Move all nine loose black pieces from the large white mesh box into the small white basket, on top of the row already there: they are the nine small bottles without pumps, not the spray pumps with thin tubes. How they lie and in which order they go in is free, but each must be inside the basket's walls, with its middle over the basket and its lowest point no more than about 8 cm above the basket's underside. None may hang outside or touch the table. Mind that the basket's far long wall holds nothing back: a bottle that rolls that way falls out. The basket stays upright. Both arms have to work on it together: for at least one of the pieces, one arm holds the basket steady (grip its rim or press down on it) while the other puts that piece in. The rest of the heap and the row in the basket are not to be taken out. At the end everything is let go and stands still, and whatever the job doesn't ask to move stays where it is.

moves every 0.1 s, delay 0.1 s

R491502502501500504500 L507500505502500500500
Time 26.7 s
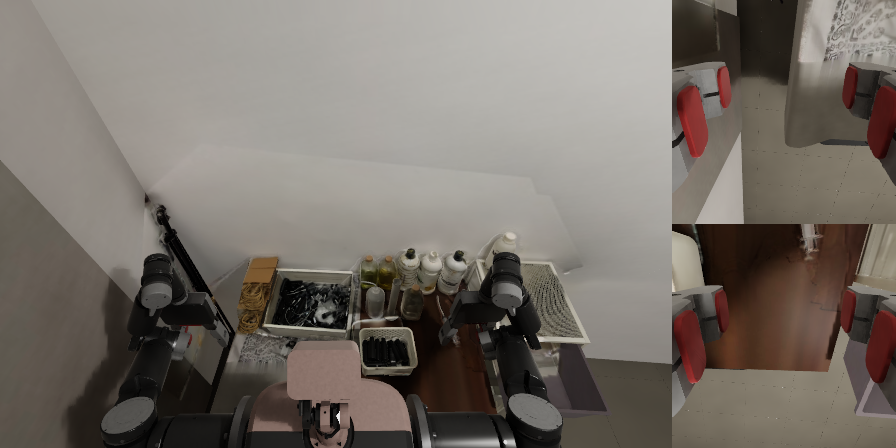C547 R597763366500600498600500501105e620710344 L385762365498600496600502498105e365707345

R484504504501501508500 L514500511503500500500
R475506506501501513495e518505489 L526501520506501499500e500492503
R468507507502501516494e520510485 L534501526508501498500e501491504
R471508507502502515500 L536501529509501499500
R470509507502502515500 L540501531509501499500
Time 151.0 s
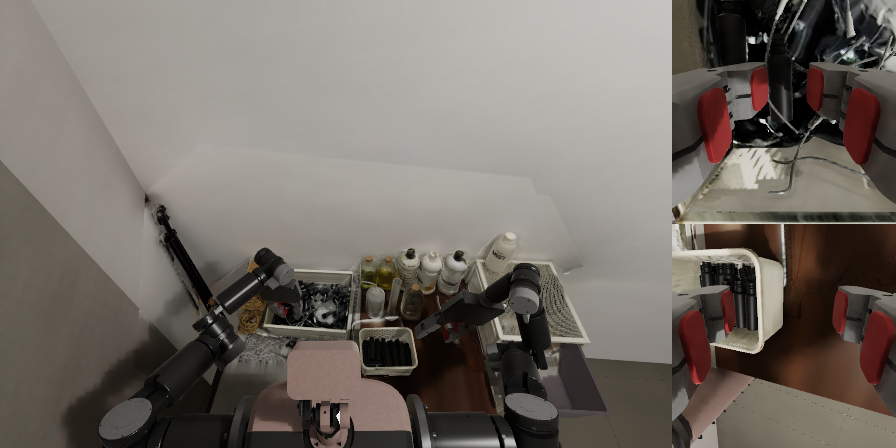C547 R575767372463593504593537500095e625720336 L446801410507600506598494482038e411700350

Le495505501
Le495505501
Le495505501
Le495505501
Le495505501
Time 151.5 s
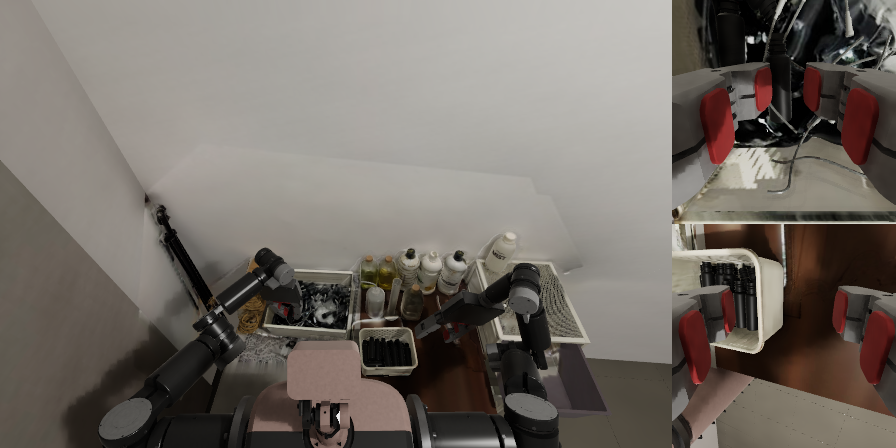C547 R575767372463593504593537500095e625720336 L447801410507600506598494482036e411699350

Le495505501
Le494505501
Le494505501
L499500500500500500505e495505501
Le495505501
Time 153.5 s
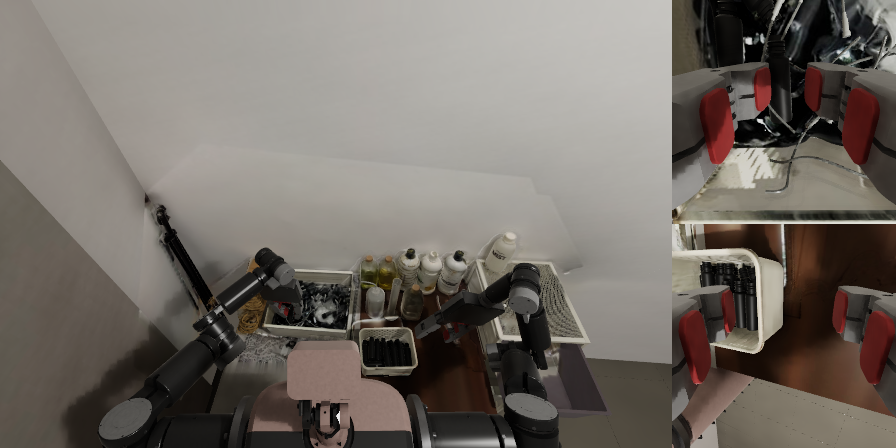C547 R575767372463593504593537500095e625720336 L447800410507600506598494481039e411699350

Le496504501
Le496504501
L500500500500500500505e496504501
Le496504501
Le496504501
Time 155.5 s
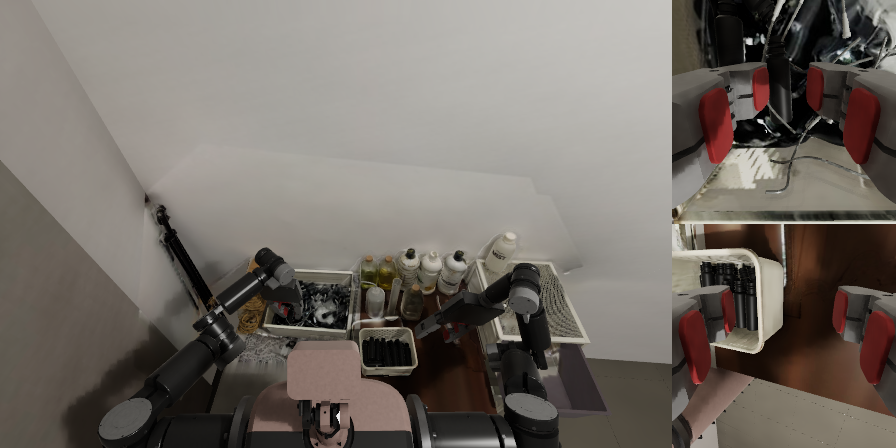C547 R575767372463593504593537500095e625720336 L447800410507600506598494481040e411699350

Le496504501
Le496504501
Le496504501
Le496504501
Le496504501
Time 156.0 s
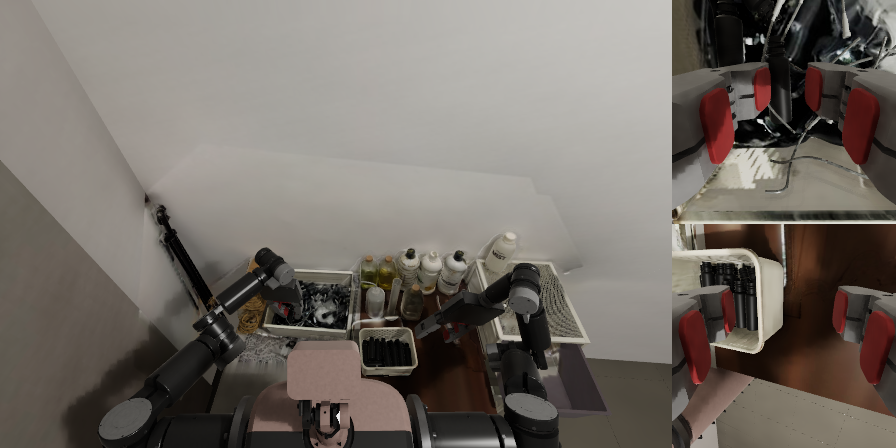C547 R575767372463593504593537500095e625720336 L447800410507600506598494481037e411699350

L500500500500500500507e495504501
Le496504501
Le496504501
Le495504501
L500500500500500500506e496504501
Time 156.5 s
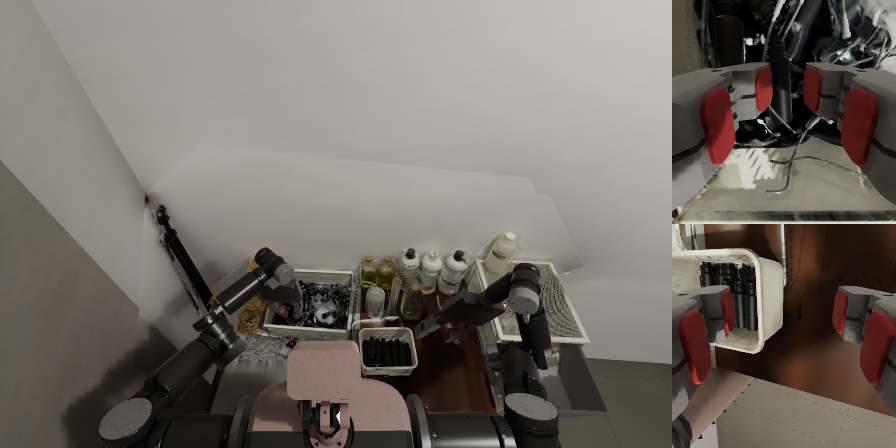C547 R575767372463593504593537500095e625720336 L447800410507600506598494481034e411699350

Le496504501
Le496504501
Le496504501
L500500500500500500506e496504501
Le496504501
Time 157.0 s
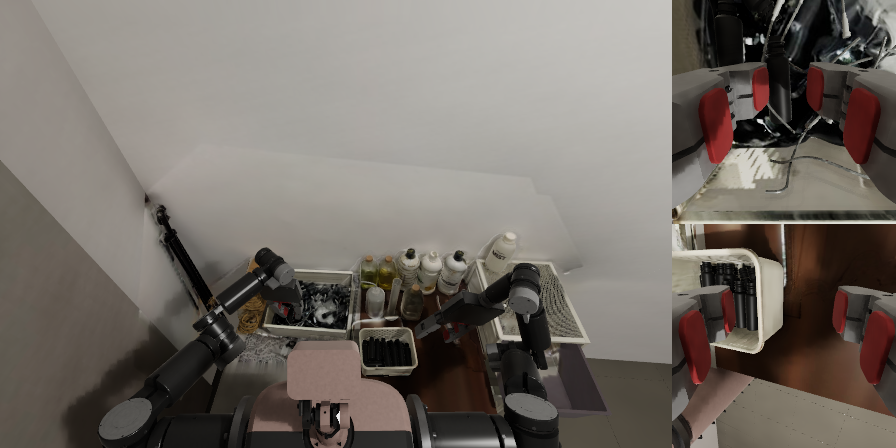C547 R575767372463593504593537500095e625720336 L447800410507600506598494481040e411699350

Le496504501
Le496504501
L500500500500500500505e496504501
Le496504501
Le495504501
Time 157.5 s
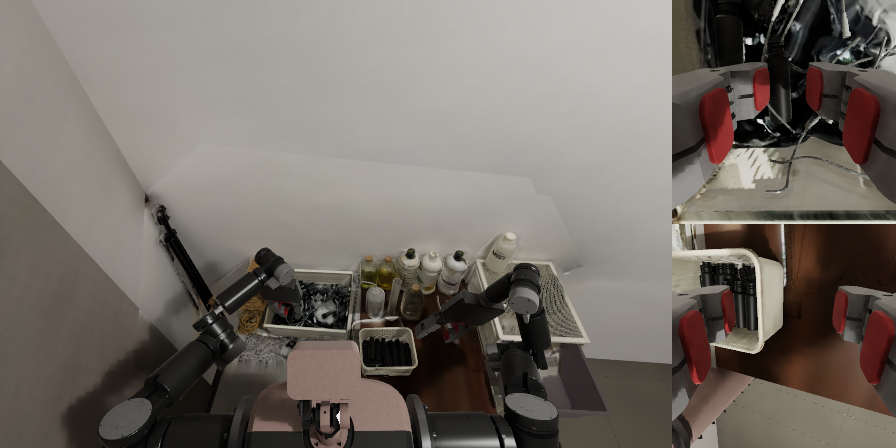C547 R575767372463593504593537500095e625720336 L447800410507600506598494481037e411699350

L500500500500500500505e495504501
Le496504501
Le496504501
Le496504501
L500500499500500500506e496504501
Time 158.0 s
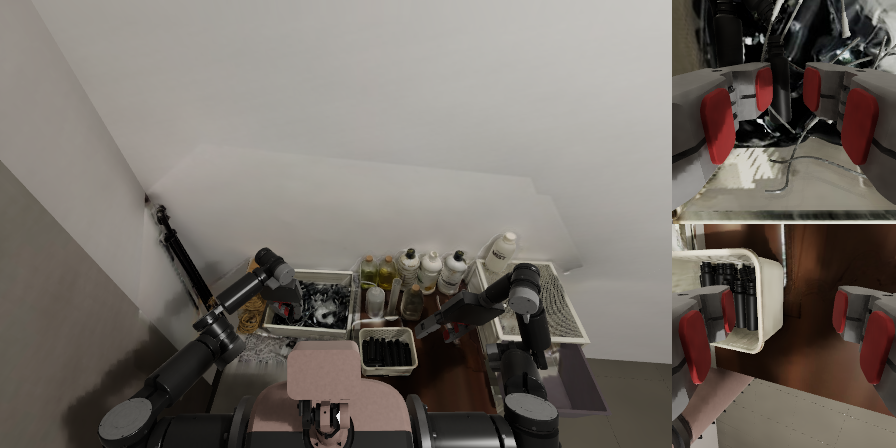C547 R575767372463593504593537500095e625720336 L447800410507600506598494481037e411699350

Le496504501
hold
hold
L500500500500500500507
hold
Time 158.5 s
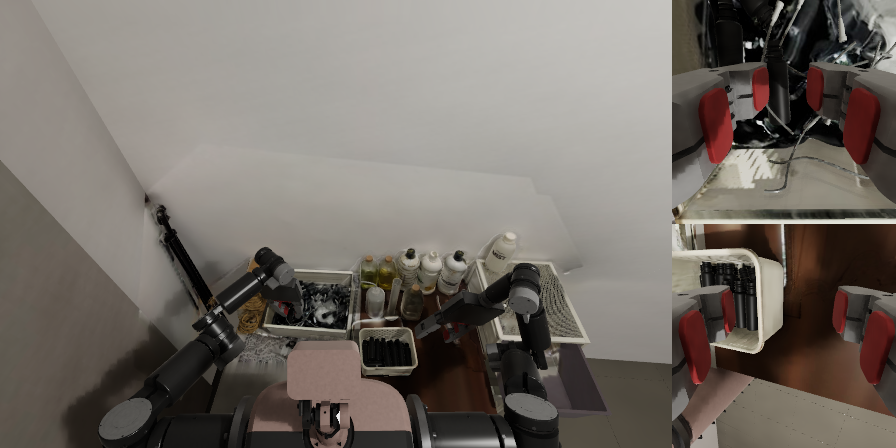C547 R575767372463593504593537500095e625720336 L447799411508599507598494481040e411699351

hold
hold
hold
hold
hold
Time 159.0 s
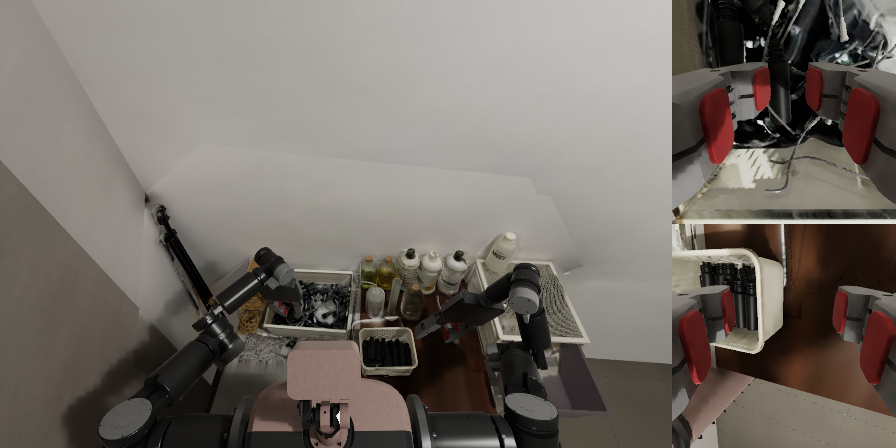C547 R575767372463593504593537500095e625720336 L447799410508599507598494481038e411699351

L500500500500500500506
hold
hold
hold
L500500500500500500506
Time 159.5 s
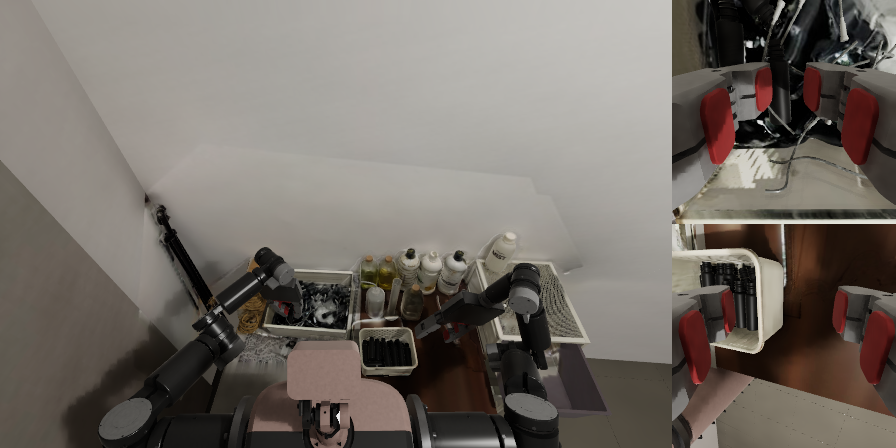C547 R575767372463593504593537500095e625720336 L447799410508599507598494481038e411699351

hold
hold
hold
hold
hold
